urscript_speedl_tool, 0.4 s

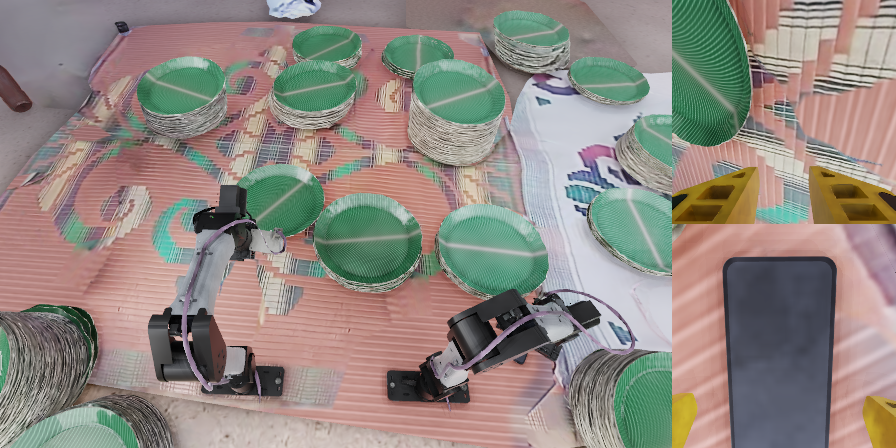R 493 941 298, 16 96 24, 82 1 -57, 91. L -226 812 493, 0 92 39, -4 39 -92, 27. Camera 982, 0 82 57, 100 0 0

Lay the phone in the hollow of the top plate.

speedl(in_tool([0.000, 0.000, 0.000, 0.00, 0.00, 0.00]), a=5) # right
rq_move(6) # right
speedl(in_tool([-0.001, 0.001, 0.001, 0.00, 0.00, 0.00]), a=5) # left
rq_move(179) # left
